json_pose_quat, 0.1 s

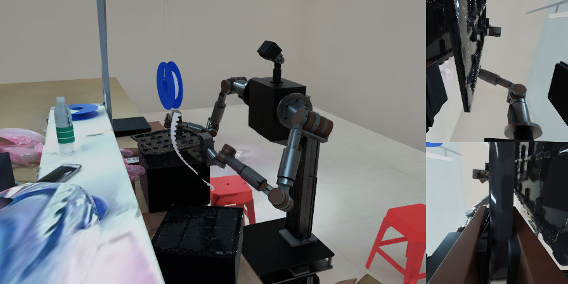R 382 -373 1076, 2 100 0, -1 0 -100, 7. L 391 41 1124, -3 -100 1, 11 1 99, 67. Camera 950 1734 1774, -32 -88 -34, -94 35 0
{"right": {"position": [0.382, -0.373, 1.076], "rotation": [0.708, -0.706, 0.009, -0.003], "gripper": 0.007}, "left": {"position": [0.391, 0.041, 1.124], "rotation": [0.709, 0.703, 0.026, -0.049], "gripper": 0.067}}

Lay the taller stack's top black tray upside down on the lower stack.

{"right": {"position": [0.382, -0.372, 1.090], "rotation": [0.706, -0.708, 0.005, -0.007], "gripper": 0.000}, "left": {"position": [0.390, 0.041, 1.123], "rotation": [0.703, 0.701, 0.072, -0.094], "gripper": 0.065}}
